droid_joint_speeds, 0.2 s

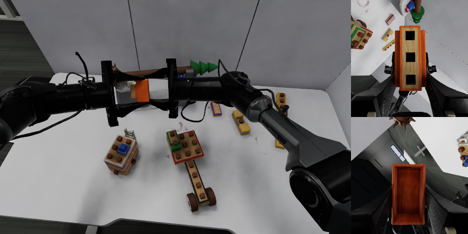R joints 31 120 -97 86 54 27, 381 106 282, 8 98 -21, -64 -11 -76, 52. L joints -3 81 -56 -85 54 -23, 350 112 307, 48 -83 -28, 64 11 76, 52. Camera 13 -10 697, 57 6 -82, 11 -99 0

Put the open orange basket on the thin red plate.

[0.00, 0.02, -0.03, -0.01, 0.02, -0.02, 0.89, 0.00, 0.00, 0.00, 0.00, 0.00, 0.00, 0.90]
